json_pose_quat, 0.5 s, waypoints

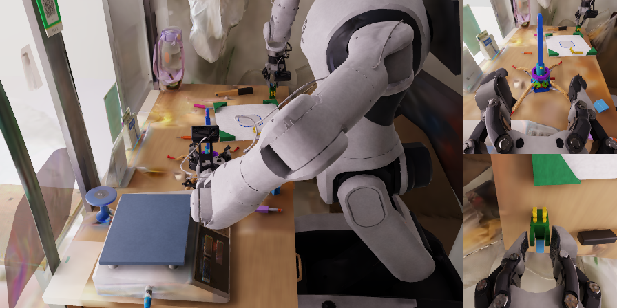R 176 -598 59, 0 0 -100, 99 17 0, 32. L 365 131 207, 17 -98 -9, -99 -17 0, 81. Camera 245 1013 825, 6 -81 -58, -100 -7 0
{"right": {"position": [0.176, -0.598, 0.059], "rotation": [0.002, 0.644, 0.765, 0.001], "gripper": 0.032}, "left": {"position": [0.365, 0.131, 0.207], "rotation": [0.437, 0.563, -0.476, 0.516], "gripper": 0.081}}

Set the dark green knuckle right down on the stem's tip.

{"right": {"position": [0.177, -0.599, 0.071], "rotation": [0.002, 0.643, 0.766, 0.001], "gripper": 0.011}, "left": {"position": [0.365, 0.131, 0.206], "gripper": 0.082}}
